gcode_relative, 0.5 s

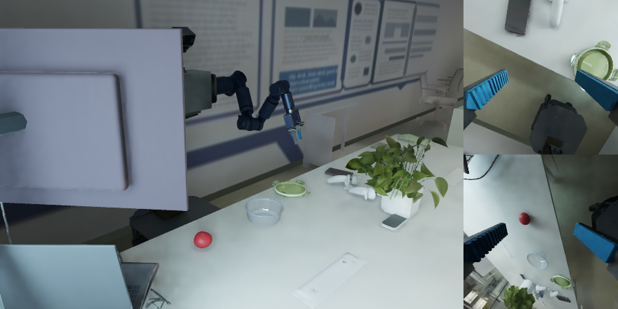R 506 -407 272, 36 -2 -93, -87 36 -35, 92. L 547 432 207, 29 12 -95, 39 -92 0, 92. Base. Camera 1597 -1100 783, -67 65 -34, 70 72 0

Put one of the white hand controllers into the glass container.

T1 G91 G1 X0.0 Y0.0 Z0.0 A0.0 B0.0 C0.0 S91.7
T2 G91 G1 X0.0 Y0.0 Z0.0 A0.0 B0.0 C0.0 S91.7
M100 (base) 24.3 5.8 0.0
